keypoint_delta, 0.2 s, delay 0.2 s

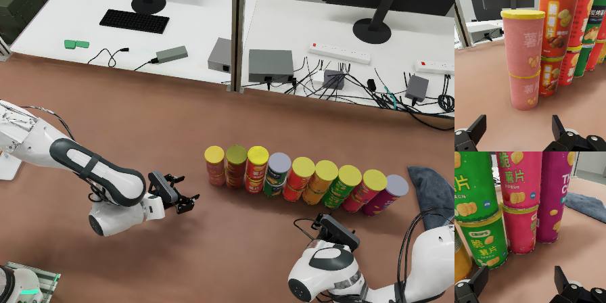R 389 1022 312, 60 47 65, 74 0 -67, 88. L -128 1005 438, 69 47 55, 63 -1 -78, 88. Camera 1083, 0 86 50, 100 0 0

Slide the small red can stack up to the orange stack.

R500500500497500503504500497 L502502501503500495497501502
